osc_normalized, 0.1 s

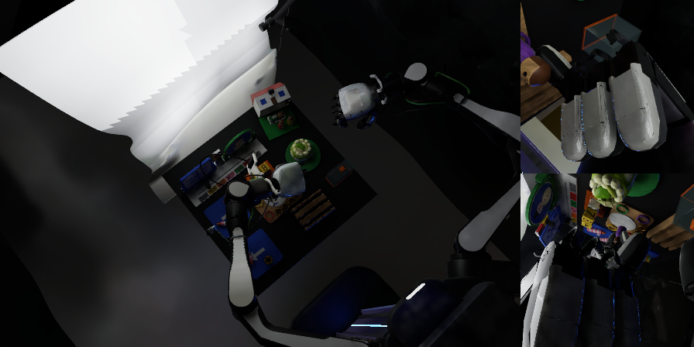R 407 -290 161, -43 44 -79, -71 -70 0, 25, tips 40 96 67, 43 46 72, 23 74 5, 38 72 -9, 49 71 -26. L 425 -42 62, -24 1 -97, -37 -93 8, 17, tips 34 -94 73, 35 -49 74, 17 -76 7, 31 -76 -4, 42 -79 -24. Camera 215 248 1392, 21 -19 -96, -68 -74 0

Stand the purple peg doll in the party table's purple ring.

[0.000, 0.000, 0.000, 0.000, 0.000, 0.000, 0.40, 0.000, 0.000, 0.000, 0.000, 0.000, 0.000, 0.000, 0.000, 0.000, 0.000, 0.000, 0.000, 0.000, 0.000, 0.000, -0.037, -0.012, -0.016, 0.000, 0.009, -0.077, 1.00, 0.000, 0.000, 0.000, 0.000, 0.000, 0.000, 0.000, 0.000, 0.000, 0.000, 0.000, 0.000, 0.000, 0.000, 0.000]
